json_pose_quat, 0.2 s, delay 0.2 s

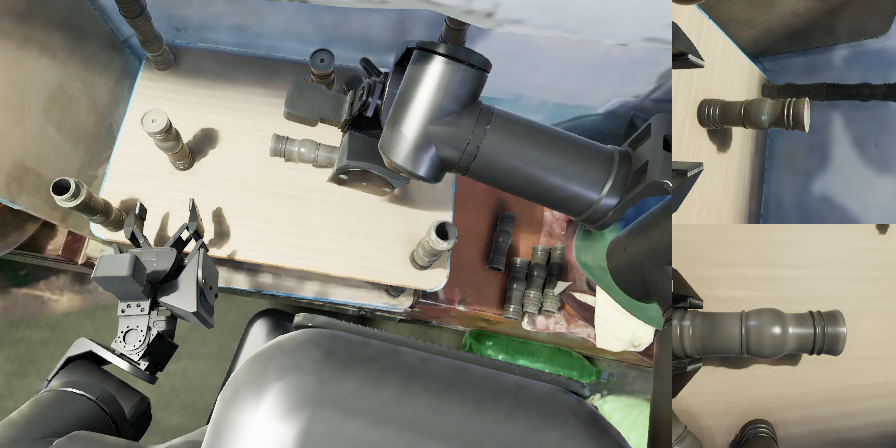R 448 80 367, 10 30 -95, 99 0 10, 37. L 305 334 381, 95 25 -17, 26 -97 0, 72. Camera 129 30 1038, 29 6 -95, 20 -98 0
{"right": {"position": [0.448, 0.080, 0.367], "rotation": [0.071, -0.693, -0.704, -0.141], "gripper": 0.037}, "left": {"position": [0.305, 0.334, 0.381], "rotation": [0.084, -0.759, -0.099, -0.638], "gripper": 0.072}}

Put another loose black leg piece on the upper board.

{"right": {"position": [0.448, 0.083, 0.340], "rotation": [0.062, -0.693, -0.707, -0.131], "gripper": 0.021}, "left": {"rotation": [0.085, -0.759, -0.099, -0.637]}}
